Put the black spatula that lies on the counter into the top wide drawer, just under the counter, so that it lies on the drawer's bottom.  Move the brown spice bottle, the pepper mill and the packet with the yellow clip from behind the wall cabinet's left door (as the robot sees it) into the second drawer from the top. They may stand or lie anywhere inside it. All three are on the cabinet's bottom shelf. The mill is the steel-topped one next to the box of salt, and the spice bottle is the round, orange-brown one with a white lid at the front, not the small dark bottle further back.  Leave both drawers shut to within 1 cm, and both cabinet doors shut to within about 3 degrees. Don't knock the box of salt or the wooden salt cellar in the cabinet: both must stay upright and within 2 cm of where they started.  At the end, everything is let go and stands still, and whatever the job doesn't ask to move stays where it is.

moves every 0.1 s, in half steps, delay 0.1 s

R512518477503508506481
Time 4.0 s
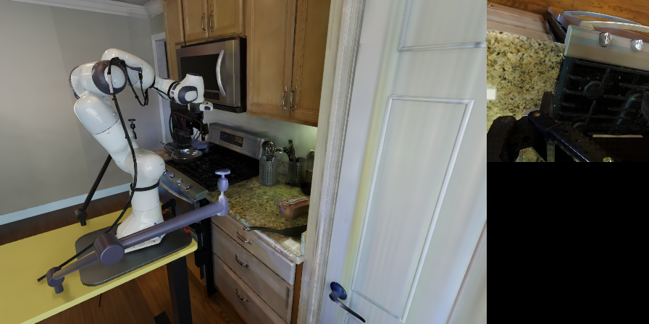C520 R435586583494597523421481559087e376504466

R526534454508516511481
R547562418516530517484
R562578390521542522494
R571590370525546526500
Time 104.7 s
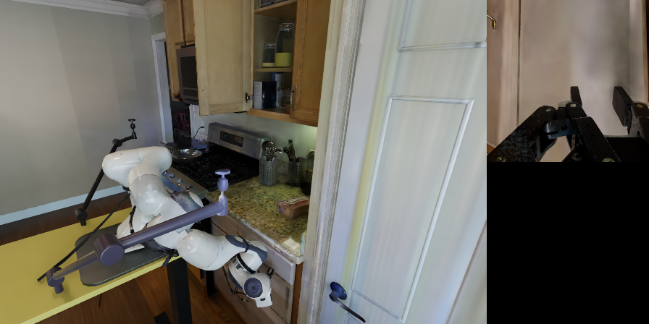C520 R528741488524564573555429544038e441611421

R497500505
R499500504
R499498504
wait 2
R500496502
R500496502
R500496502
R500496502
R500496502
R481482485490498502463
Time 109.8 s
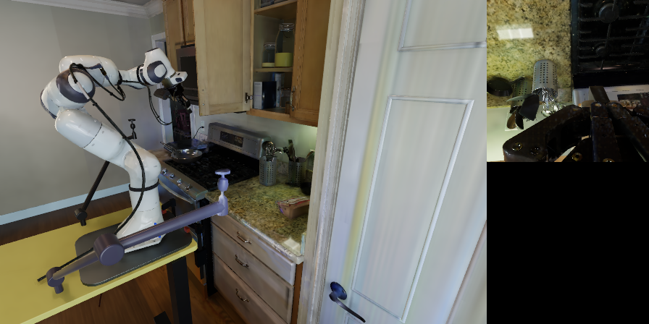C520 R424547593538585536440494579001e351515461

R481368559513504461500
R536366560516514456500
R587364563521522451500
R634378562523530451500
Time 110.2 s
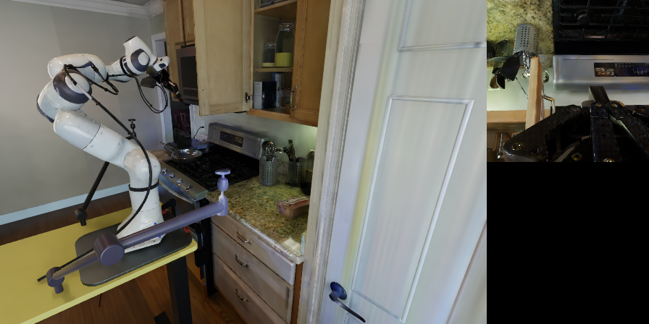C520 R412526602550573546435497576001e348518463

R660394557524534455500
R649422545519532464500
R631442534515526471500
R600464519508520480500
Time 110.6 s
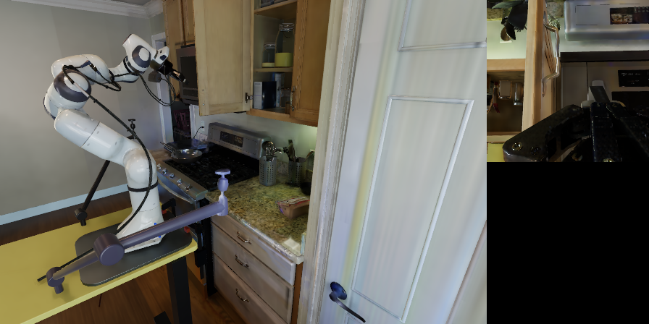C520 R425510611568555548443498582001e344518472

R577478510504516487500
R566488504500514490500
R563492500500512492500
R565496500500512492500
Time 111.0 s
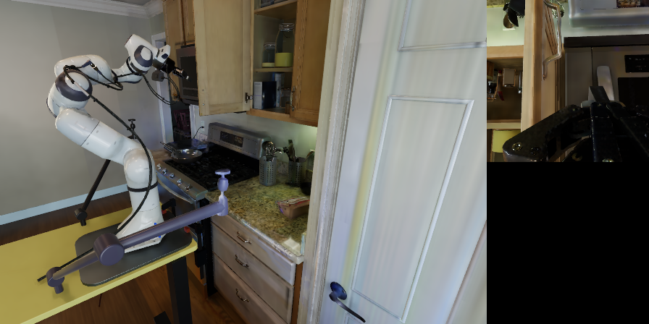C520 R426508612570552549444498583001e344518476

R567498499498512492500
R559500501499510494500
R541500502499508496500
R519498502
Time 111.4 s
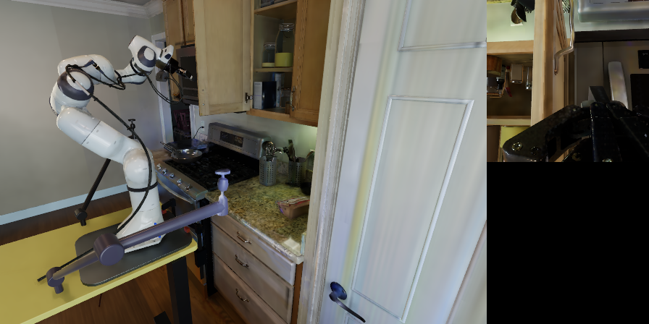C520 R433508612573551545448500585001e344518478

R502496502
R494496499
R493498497
R497500494
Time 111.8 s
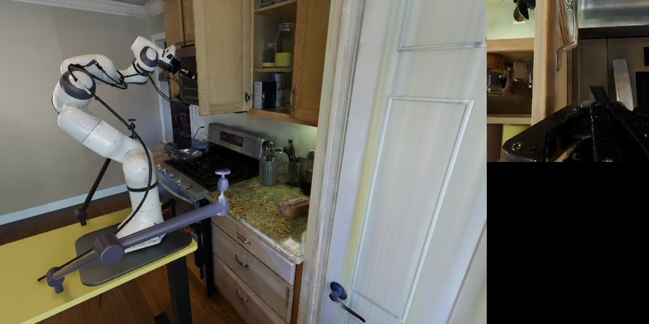C520 R435507613574550544449500586001e345517479

R499502494
R499502494
R499502494
R499502494
R499502494
R499504494
R499504494
R499504496
R511504482
R523504469
R534504455
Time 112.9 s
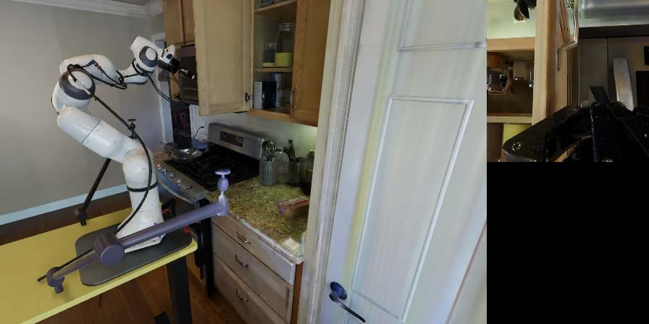C520 R436507611575550544450500586001e344517479

R536502446
R545502436500494498500
R551500429499492496500
R572500411501492494500
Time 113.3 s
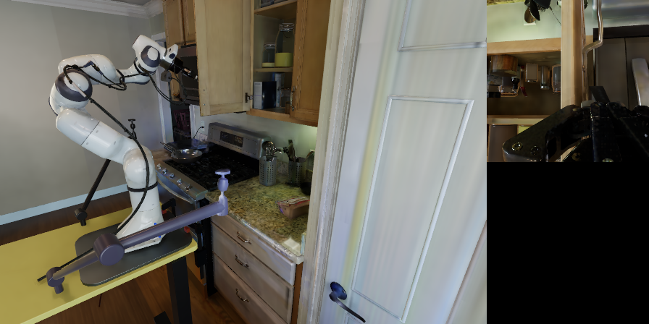C520 R443507602575550542451499587001e344518474

R589502399503490493500
R608504394503490493500
R622506391503490493500
R634508401503490493500
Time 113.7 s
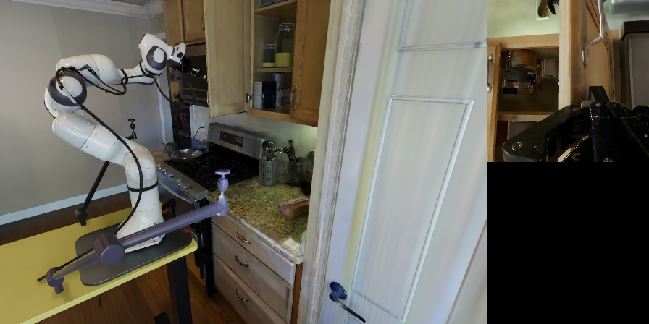C520 R459506585576548543451499587001e345518468

R642508413503490493500
R650506432500490492500
R657506449501490494500
R668504472501488494500
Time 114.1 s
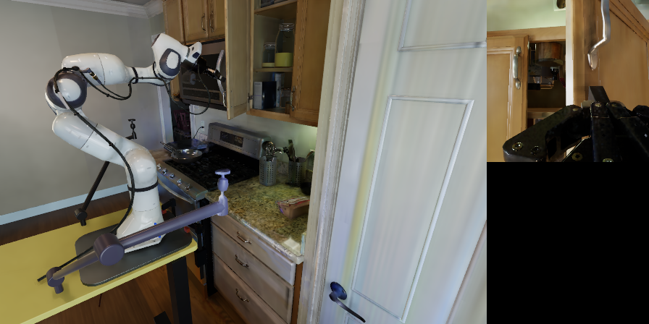C520 R481507569577546545450499587001e351515465

R677504486501488494500
R682502506501488494500
R687496519500490492500
R691492539502490491500
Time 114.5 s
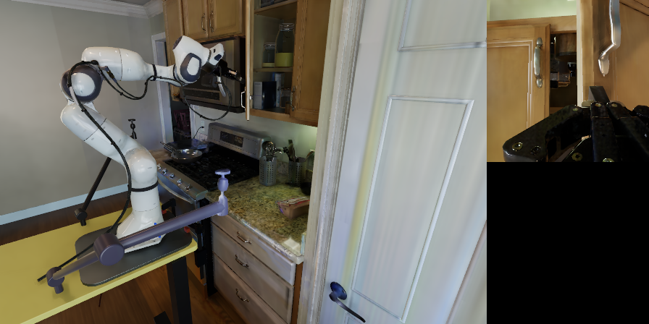C520 R503508564577544546449499586001e363508467

R693490550502490491500
R681490563503492493500
R673488571503492493500
R649486573503492493500
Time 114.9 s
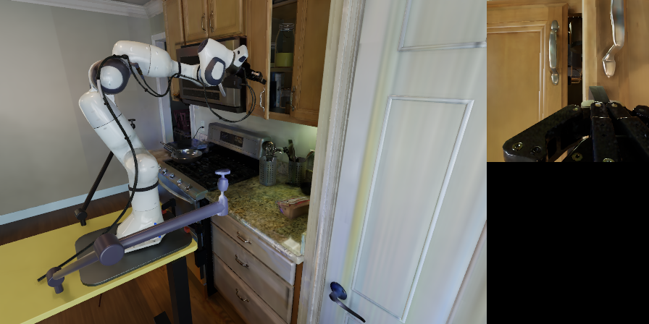C520 R531509567577542548447499585001e385502476

R632484572502494491500
R611484566502494491500
R595486559502496491500
R579486552502496491500
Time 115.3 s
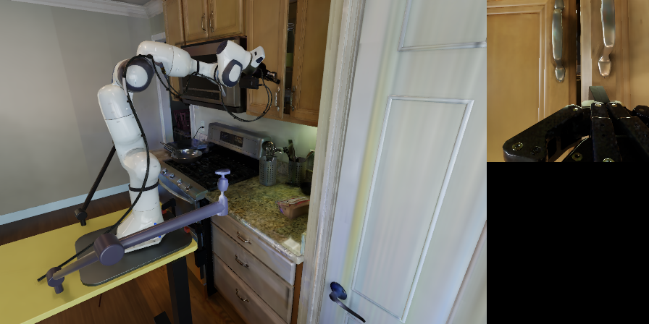C520 R545509574577541550446499584001e399501484

R568488546503496493500
R559488542501496494500
R552490539501496494500
R539492531501498494500
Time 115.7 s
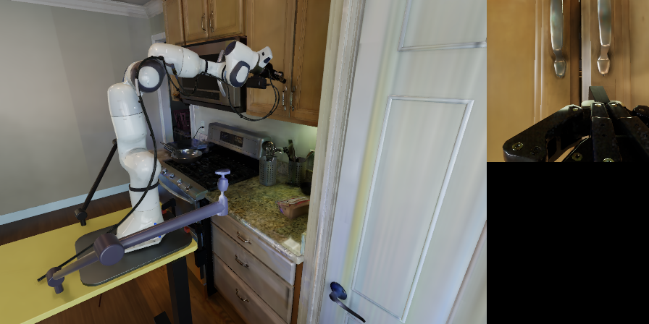C520 R554508579577539551445499584001e406502490

R529494523
R520496517
R517494513
R514496511
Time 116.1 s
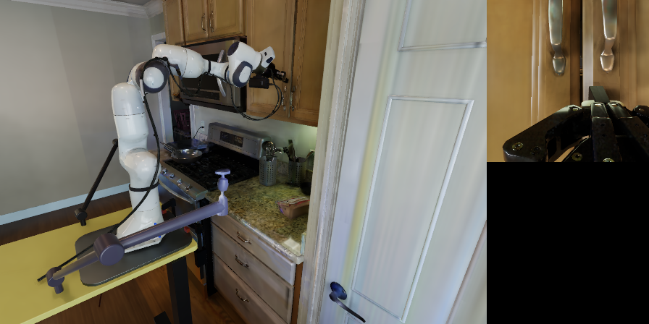C520 R555508580577539551445500584001e409503492

R512496512
R512498512
R510498508
R507500505
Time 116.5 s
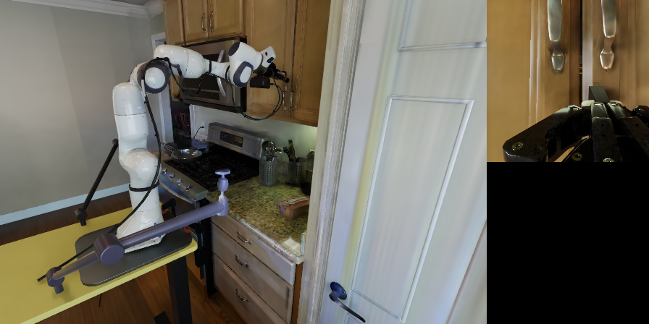C520 R556507581577538551445500583001e410503493

R505500503
R505500503
R505500503
R505500503
R505500503
R505500503
R505500503
R505500503
R505500503
R483508487498498502540
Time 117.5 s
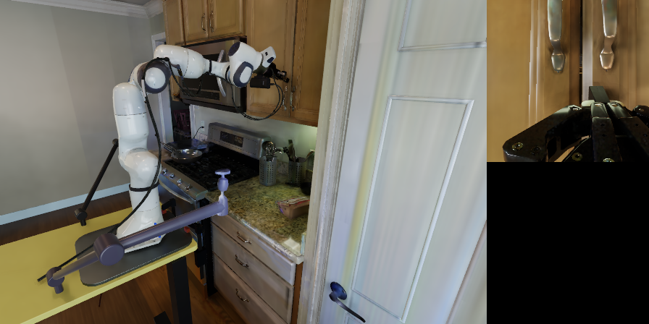C520 R556507581577538551444500583001e409503492

R461518469497496505540
R421534440494492509540
R381548413490488514540
R360554399489486518540
